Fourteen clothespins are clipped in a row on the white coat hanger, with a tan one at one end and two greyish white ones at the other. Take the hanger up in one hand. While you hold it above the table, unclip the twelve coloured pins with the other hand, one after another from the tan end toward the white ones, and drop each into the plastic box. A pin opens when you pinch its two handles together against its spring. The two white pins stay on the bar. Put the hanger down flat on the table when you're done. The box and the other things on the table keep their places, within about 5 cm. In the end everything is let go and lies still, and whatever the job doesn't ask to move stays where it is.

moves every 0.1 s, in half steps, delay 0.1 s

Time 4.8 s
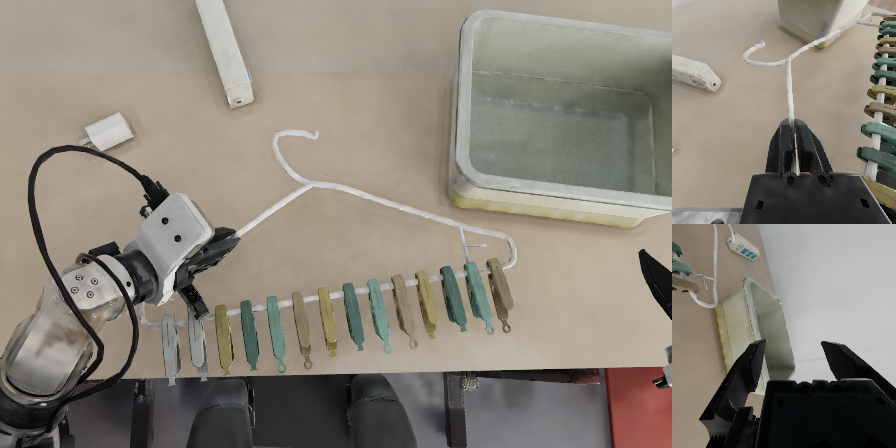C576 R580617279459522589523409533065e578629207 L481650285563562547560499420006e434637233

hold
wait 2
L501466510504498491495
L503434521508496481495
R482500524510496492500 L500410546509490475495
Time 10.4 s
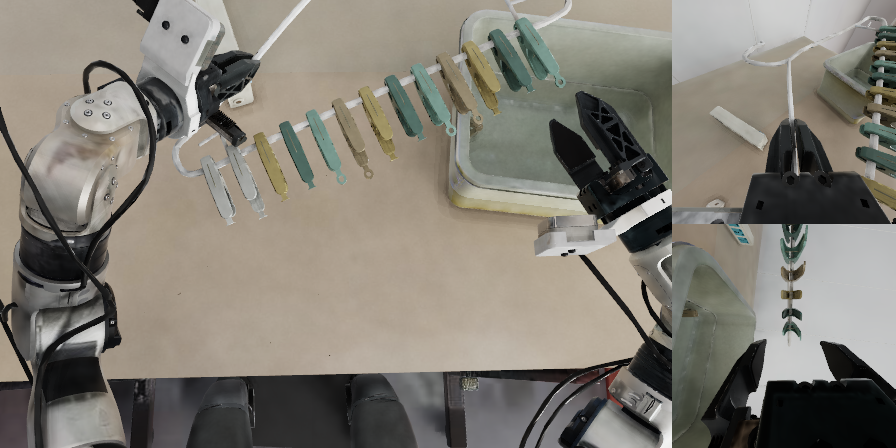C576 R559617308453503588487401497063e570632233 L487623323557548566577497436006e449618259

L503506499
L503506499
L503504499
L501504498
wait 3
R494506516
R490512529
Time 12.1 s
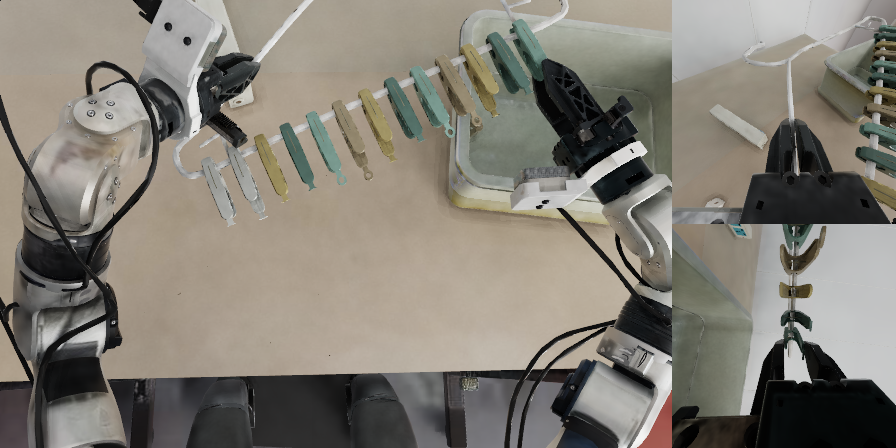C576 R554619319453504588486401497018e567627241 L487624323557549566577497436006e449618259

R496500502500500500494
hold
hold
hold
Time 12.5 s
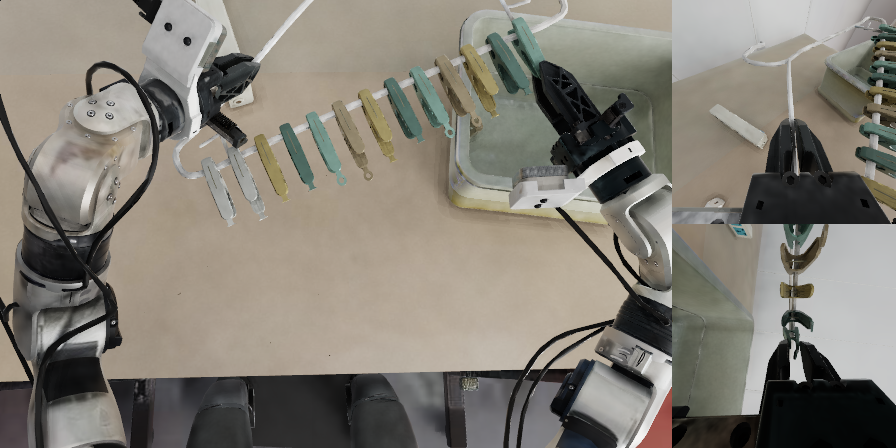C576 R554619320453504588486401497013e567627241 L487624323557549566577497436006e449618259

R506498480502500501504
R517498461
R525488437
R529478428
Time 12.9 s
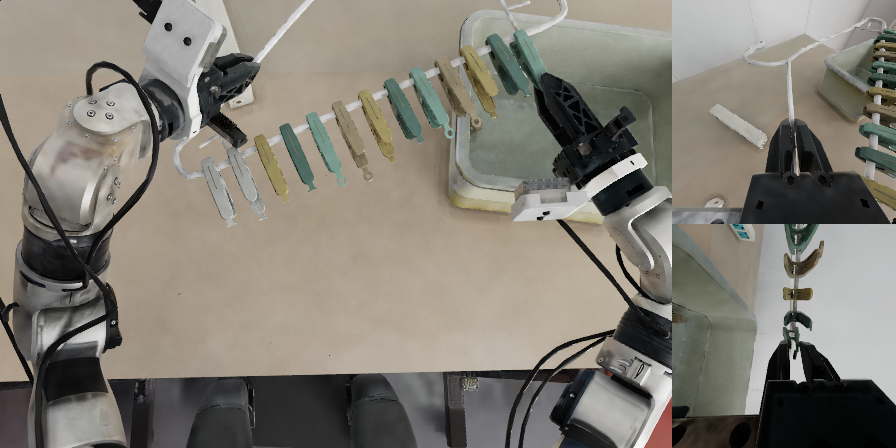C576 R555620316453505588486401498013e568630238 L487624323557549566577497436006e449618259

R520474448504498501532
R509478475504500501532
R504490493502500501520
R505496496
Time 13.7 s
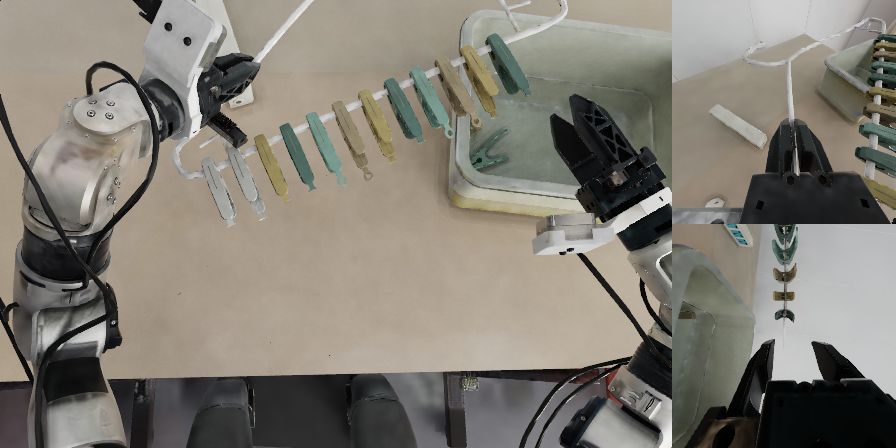C576 R558617308452503588487401496043e570632233 L487624323557549566577497436006e450618260

R503502499500500500521 L549480516
R503502499500500500512 L540486515
L512500508
L495506504
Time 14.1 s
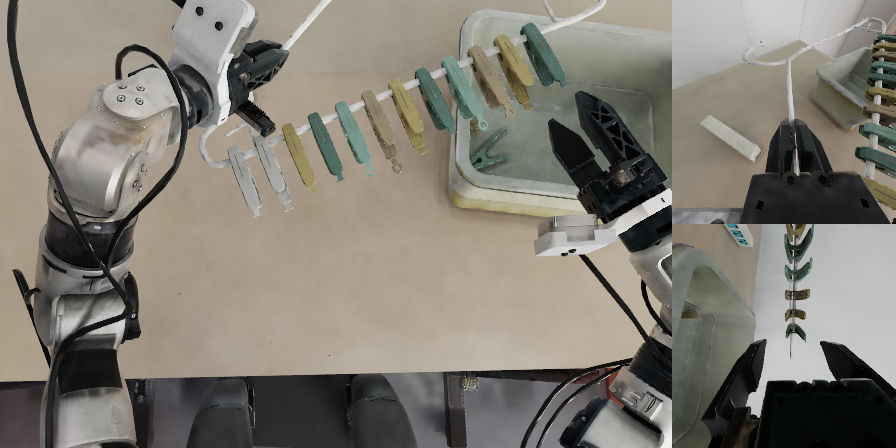C576 R559617308452503588487401497063e571632233 L494621325558548566576497435006e454616262

hold
hold
hold
hold
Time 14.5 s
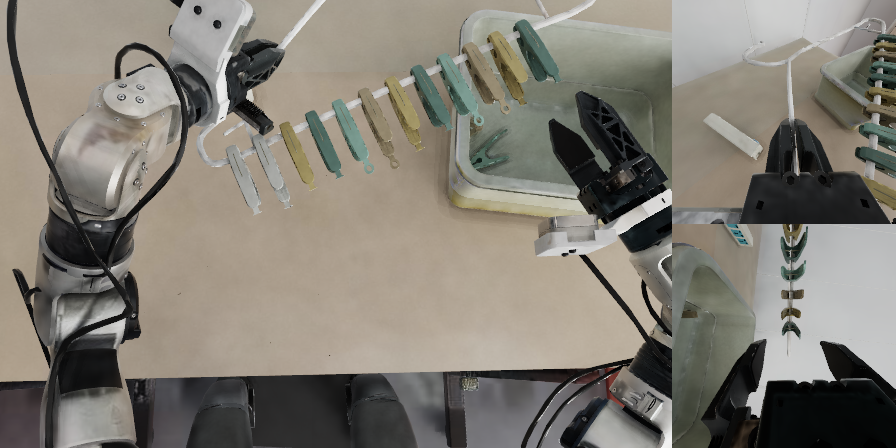C576 R559617308452503588487401496063e571632233 L493621325557549566577497436006e454616262

hold
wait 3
R493502514
R489506531
R477506549
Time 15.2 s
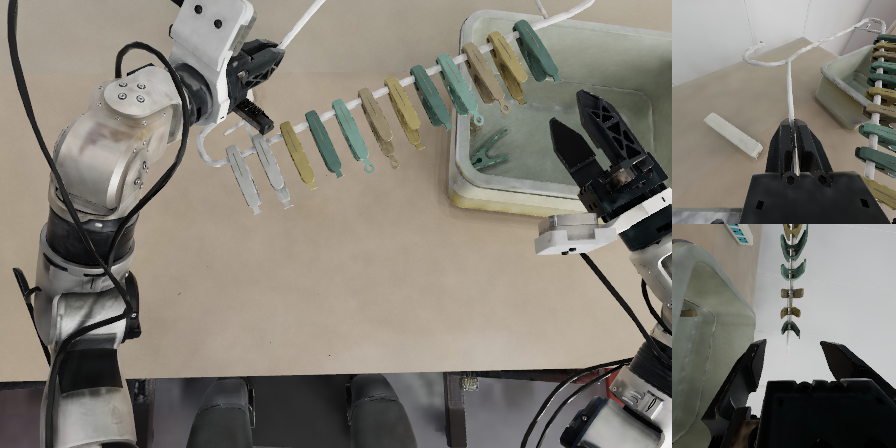C576 R559617309453503588487401496063e570631234 L493621325557549566577497436006e454616262

R471508558
R474510550497500498485
R480510540496500499485
R486508522498500499460
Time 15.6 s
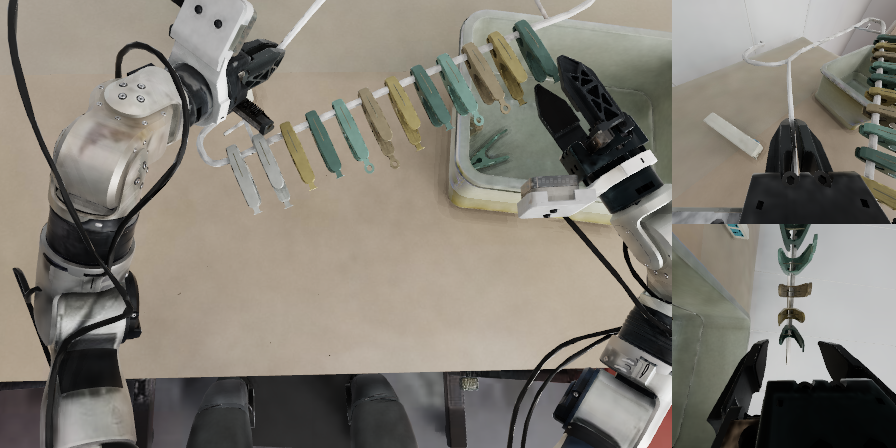C576 R555617318453503588486401496050e568628240 L493621325557549566577497436006e454616262

R489504512500498500460
R492500504500498500471
R492500502498498499488
R492496502500498500493
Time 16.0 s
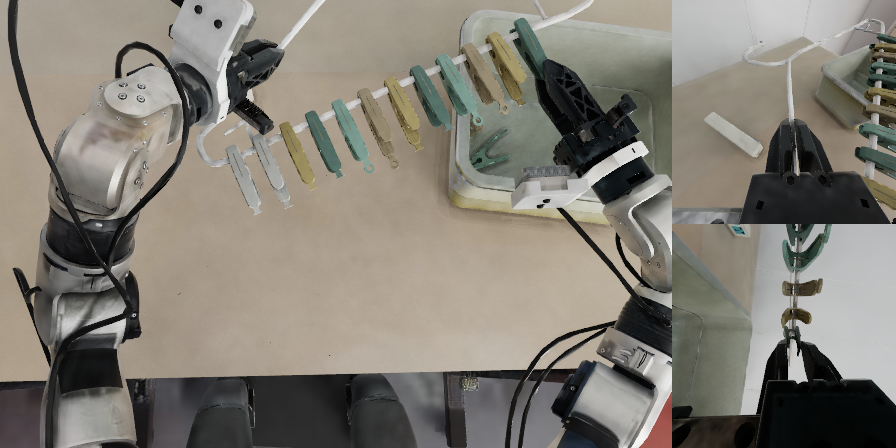C576 R555619319453504588487401497014e567627241 L493622325556549566577497436006e454616262

R492494502500498500495
R494494501
R494496501
R506498480502500501505
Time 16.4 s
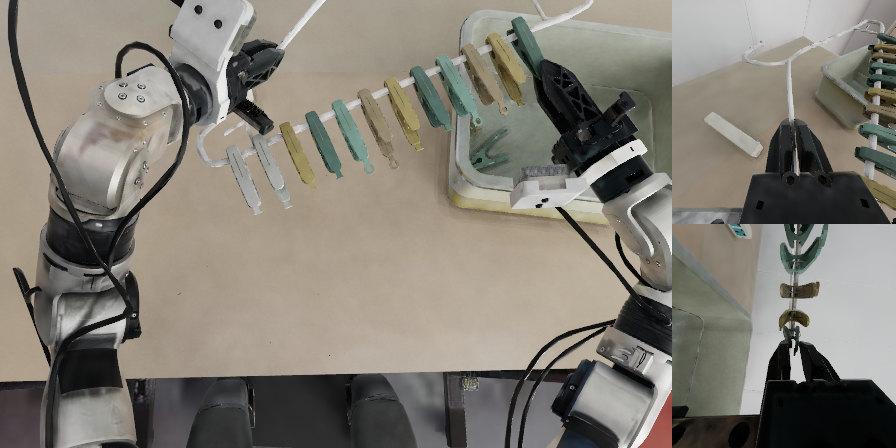C576 R554618319453504588486401497012e567627241 L493622325556549566577497436006e454616262

R515498460
R525492437
R531482429
R521478451504500501533
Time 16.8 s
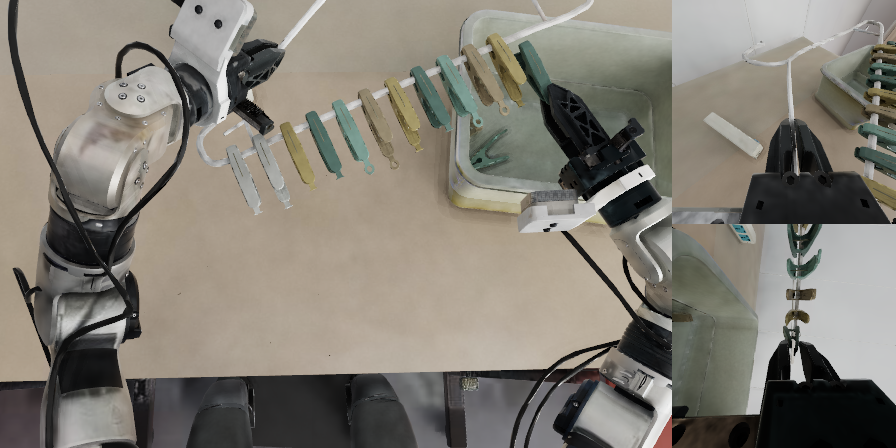C576 R558619311453505588487401499012e569631236 L493622325557549566577497436006e454616262

R508482477504498501533
R502490494503500499520
R505498496
R507498497
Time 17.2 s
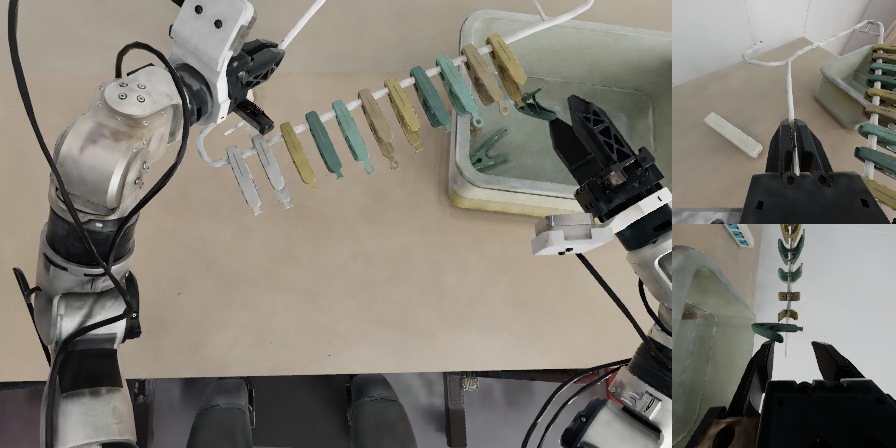C576 R558617308452503588487401496043e571632233 L493622325557549566577497436006e454616262

R506502499
R506504499
R504504498498500499521 L526494508
R503502499498500499521 L549488516
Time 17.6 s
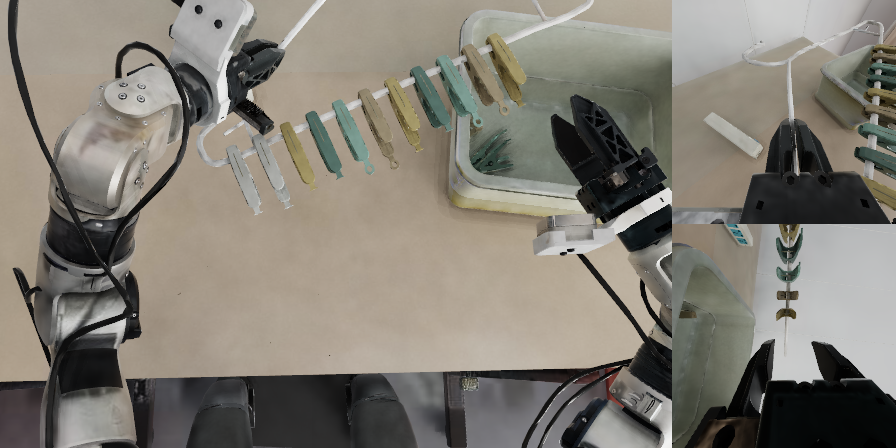C576 R558617308453503588487401496048e571632232 L494621326557549566577497436006e455615262

R501502498500500500512 L539492514
L509504511
L494508506
L496504502
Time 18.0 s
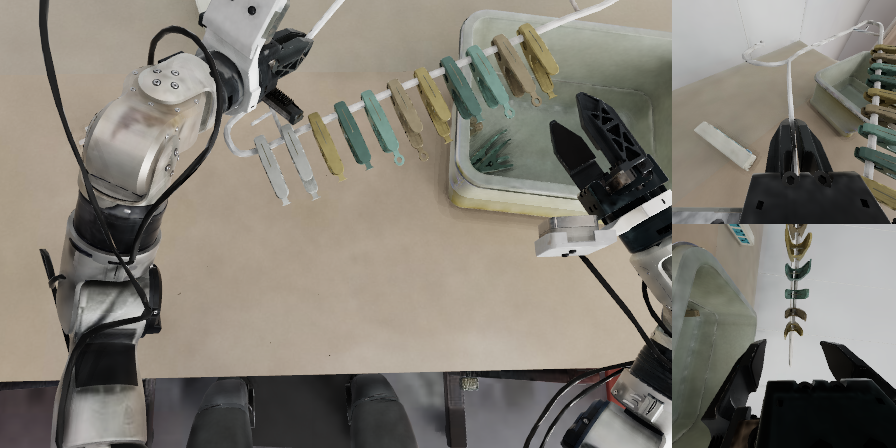C576 R559617308453504588487401497063e571632232 L500620327557549566577497436006e459613264

hold
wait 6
R494502516
R487502530
R480504547
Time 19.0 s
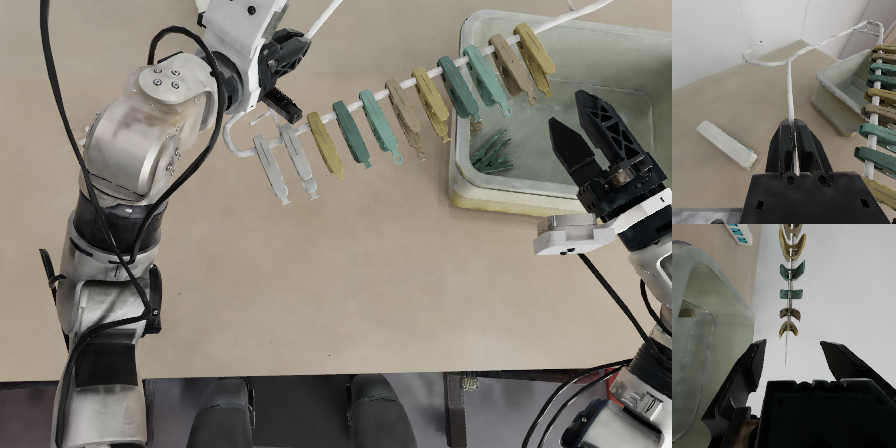C576 R558616309453502588487401495063e570631233 L500620327557549566577497436006e459613264

R477508557
R481508550496500499485
R484512538494500498485
R494510520496502499460
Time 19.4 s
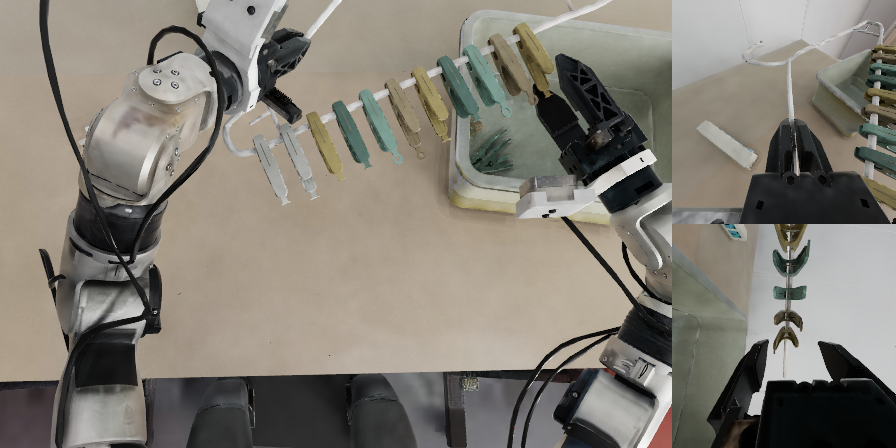C576 R554616317452502588487401495054e568628240 L500620327557549566577497436006e459613264

R496506509498500499460
R498502503500500500471
R496502502498500499488
R497498501500500500493
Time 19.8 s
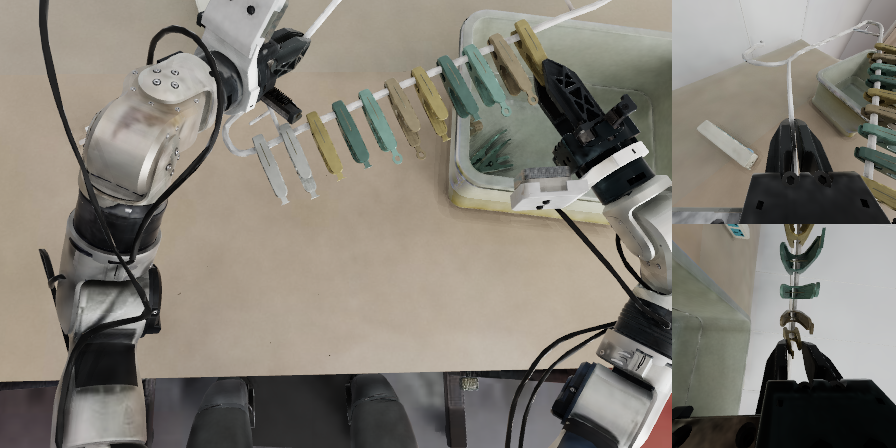C576 R554617319453503588487401497015e567627241 L499620327557549566577497436006e459613264

R497498501500500500495
R497498501500498500495
R497498501500498500495
R508500481
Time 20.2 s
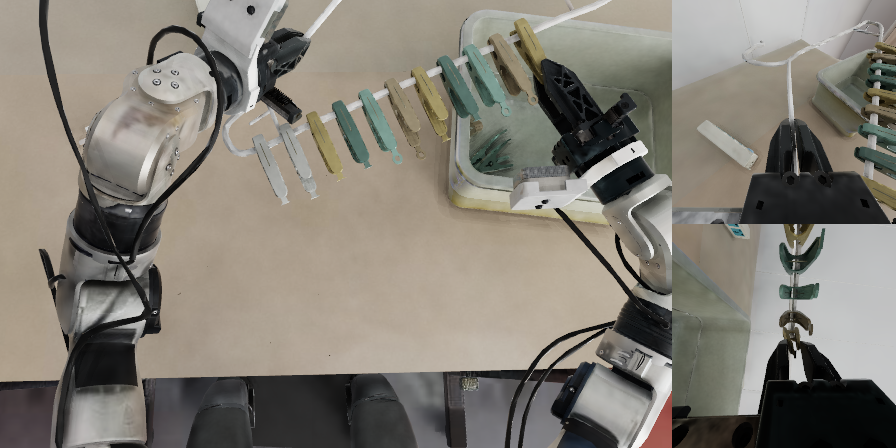C576 R554618319452504588487401497014e568628240 L499620327557549566577497436006e459613264

R518498459
R526494440
R528488432
R518482455504500501531
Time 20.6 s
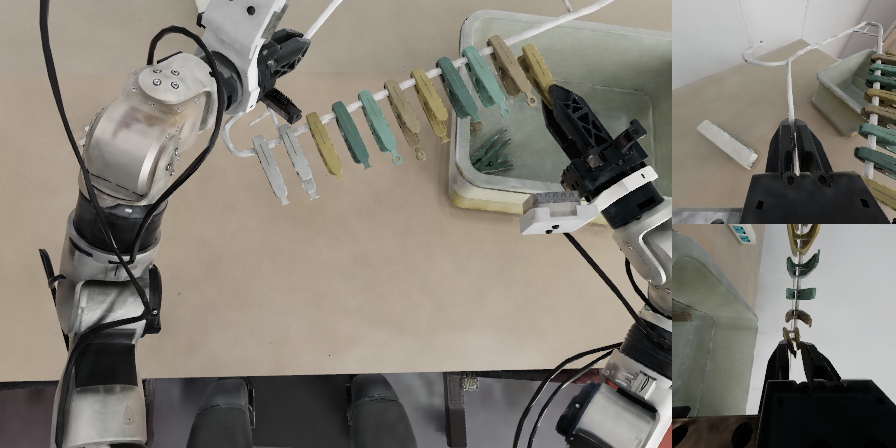C576 R557619312453505588487401499014e569630236 L499620327557550566577497436006e459613264

R509482479504500501531
R503488495503500499519
R506498499
R506498499
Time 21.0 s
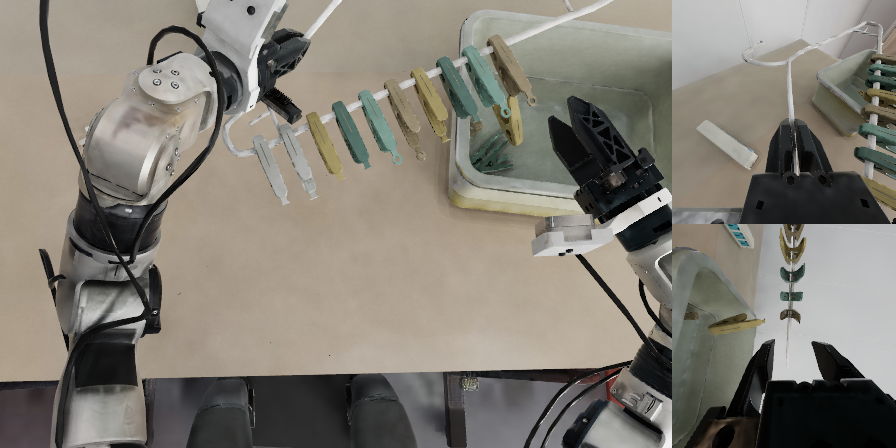C576 R558617308452504588487401497043e571632232 L499620327557549566577497436006e459613264

R506498499
R504498501
R503500499500502500521 L530506513499502494495
R503502499500502500521 L557514523496504488495
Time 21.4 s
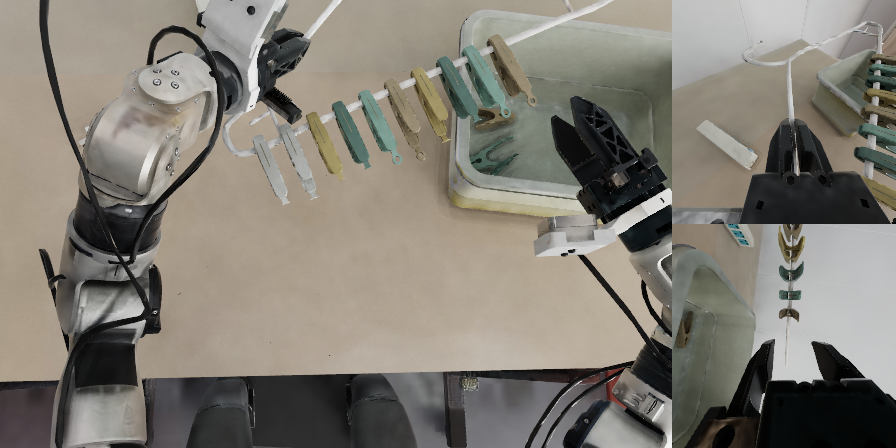C576 R558617308452503588487401497048e571631232 L500620328557549566577497436006e460613264

R500500500500500500512 L546514521497502491495
L518510512
R500504500 L501502503
hold
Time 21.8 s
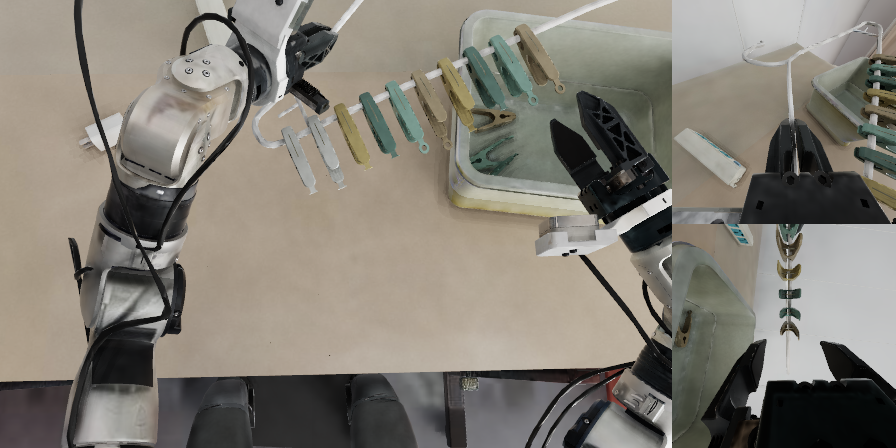C576 R559617308453503588487401497063e571631232 L506622330560547565576492436006e464612264

hold
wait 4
R494500516
R487502530
R480506547
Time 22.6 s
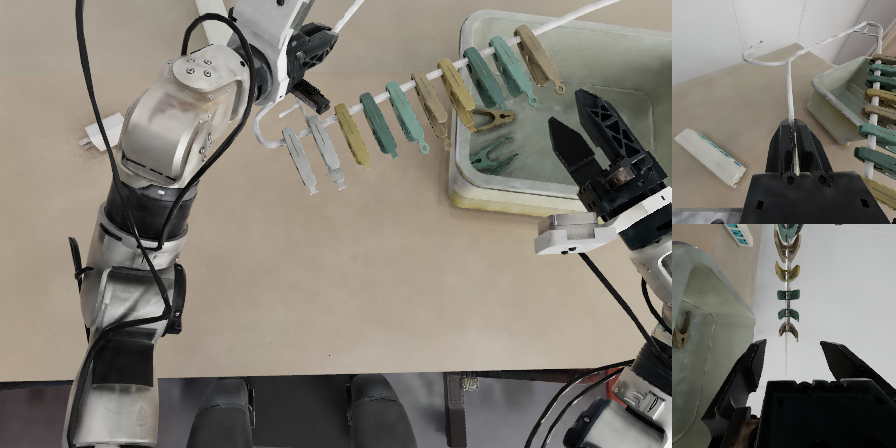C576 R558616309452503588487401496063e571631233 L506622330560547565576492435006e464612264

R477512557
R481512550497502501485
R487514537496502499485
R494512520496502499460
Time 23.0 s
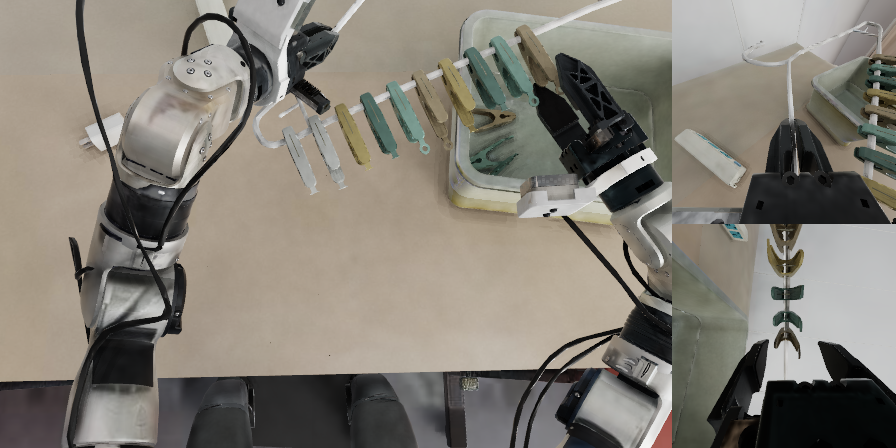C576 R555616317452502588487401495054e568628240 L506622330560547565576492435006e464612264

R496506509498500499460
R498504503500500500471
R496500502500500500488
R494498501500500500492
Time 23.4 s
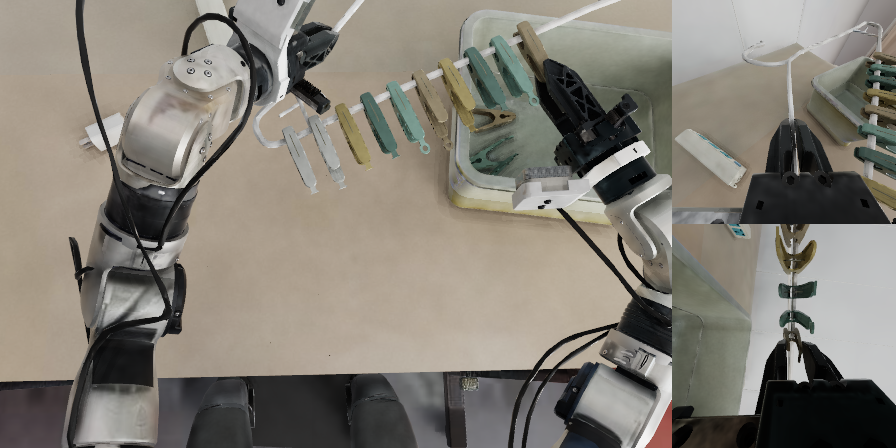C576 R555618319453504588486401497016e568627241 L506622330560547565576492435006e464612264

R494498501500500500494
R497496501502500501495
R500498500502500501495
R508500481
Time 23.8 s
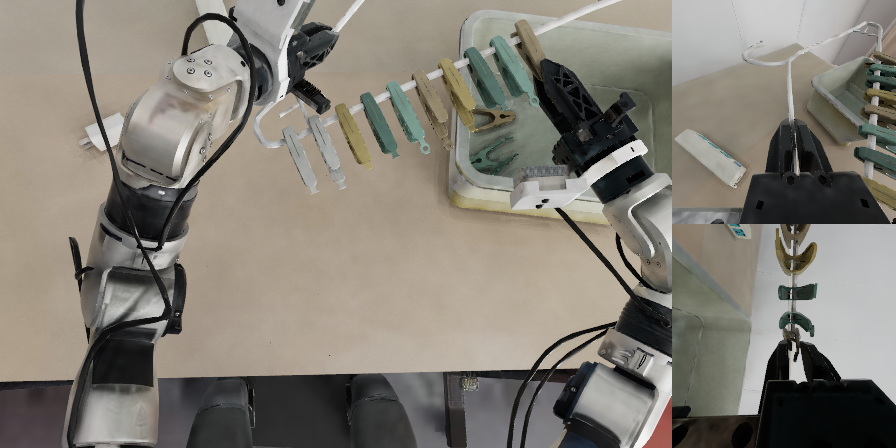C576 R554618319453504588486401497014e568627240 L506622330560547565576492435006e464612264

R517500461
R524496439
R527486431
R518482452504500501531
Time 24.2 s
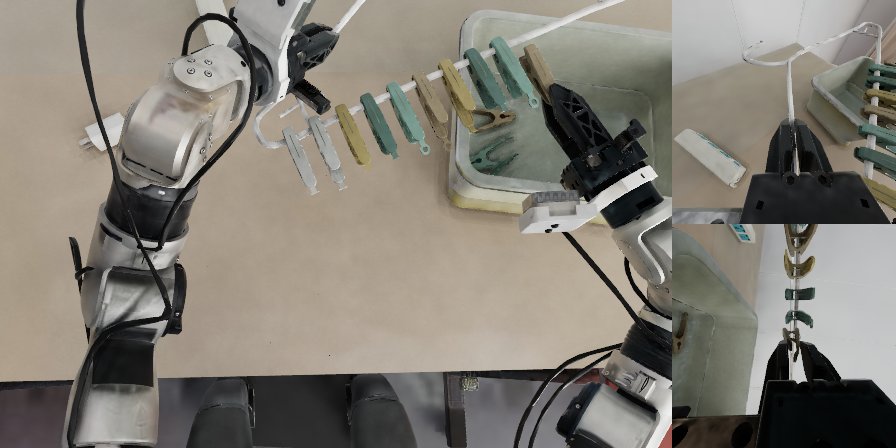C576 R558619311453505588487401498014e570630235 L506622330560548565576492435006e464612264

R508482477504498501531
R503490495502500501519
R504500498
R504500501
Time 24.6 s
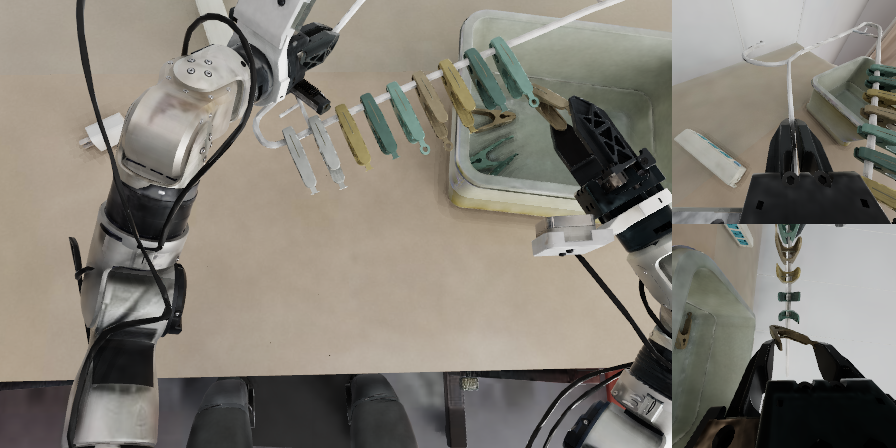C576 R558617308452503588487401496043e571632232 L506622330560547565576492435006e464612264

R504500501
R503502499
R503502499498500499521 L524496511
R503502499500500500521 L547494520
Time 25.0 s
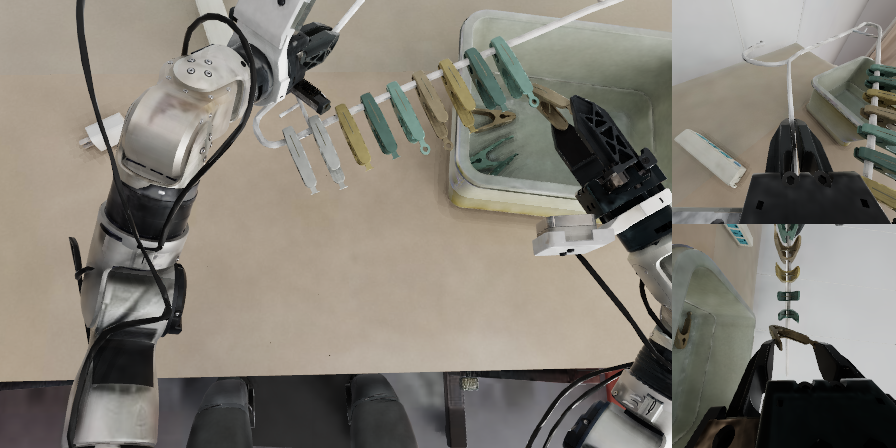C576 R558617308453503588487401496052e571632232 L507621331560547565576492435006e466611264

R503502499500500500512 L535498519
L507508512
L491508506
L496504502
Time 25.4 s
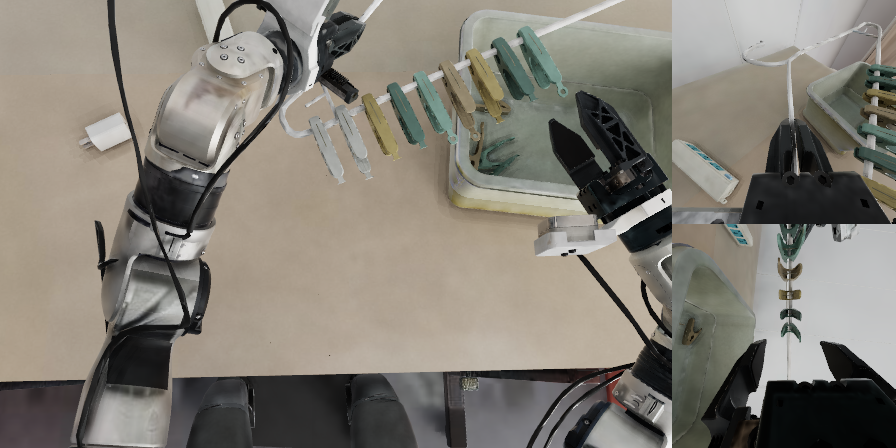C576 R559617308452503588487401496063e571631232 L513620333561547564575492435006e470608265

L496504502
L496504502
L496502502
hold
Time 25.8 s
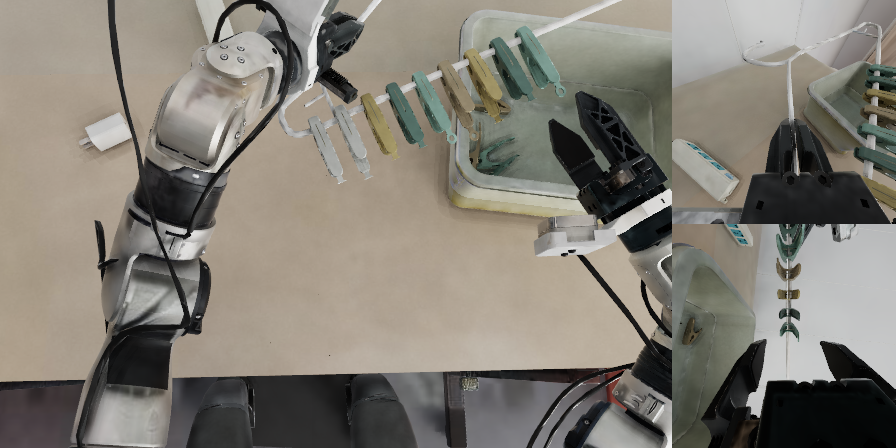C576 R559617308452503588487401496063e571631232 L513621333560547564576492435006e470608265

hold
hold
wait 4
R493502514
R488504528
